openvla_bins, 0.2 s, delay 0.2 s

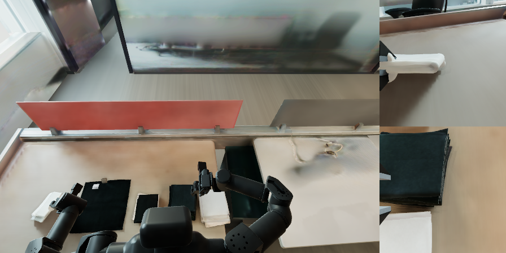R 41 394 1113, -20 61 77, 98 12 16, 35. L -812 467 1130, -84 19 51, 50 65 57, 10. Camera 1277, 2 -63 -78

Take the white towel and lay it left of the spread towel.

128 128 128 128 128 128 85 135 136 134 128 128 128 0
